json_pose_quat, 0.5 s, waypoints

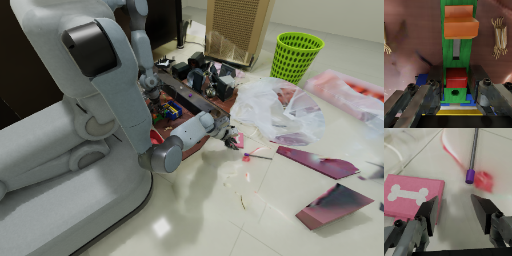R 509 -324 40, 56 -39 -74, -60 -80 -3, 45. L 318 169 33, 17 1 -99, -6 100 0, 26. Camera -97 -660 893, 43 53 -74, 77 -63 0
{"right": {"position": [0.509, -0.324, 0.040], "rotation": [0.100, 0.882, -0.299, 0.350], "gripper": 0.045}, "left": {"position": [0.318, 0.169, 0.033], "rotation": [0.085, -0.031, 0.996, 0.002], "gripper": 0.026}}

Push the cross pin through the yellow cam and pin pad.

{"right": {"position": [0.524, -0.366, 0.039], "rotation": [0.151, 0.847, -0.398, 0.319]}, "left": {"rotation": [0.086, -0.031, 0.996, 0.002], "gripper": 0.000}}
